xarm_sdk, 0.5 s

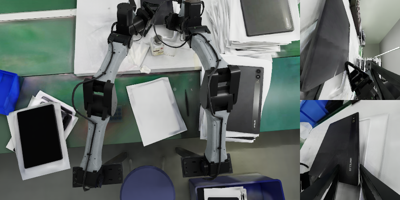R 669 -143 53, 73 32 -60, 5 -91 -42, 45. L 668 -59 87, 61 -72 -32, 13 -31 94, 97. Camera 145 1 766, 20 -2 -98, -8 -100 0
right.set_servo_cartesian([668.8, -142.8, 53.5, -145.1, -42.6, -22.2])
right.set_gripper_position(393)
left.set_servo_cartesian([668.4, -59.2, 86.8, 108.9, -5.8, 38.3])
left.set_gripper_position(841)

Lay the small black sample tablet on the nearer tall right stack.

right.set_servo_cartesian([664.3, -123.3, 48.7, -143.8, -41.8, -20.3])
right.set_gripper_position(394)
left.set_servo_cartesian([674.1, -55.0, 107.7, 103.9, -8.2, 39.3])
left.set_gripper_position(480)
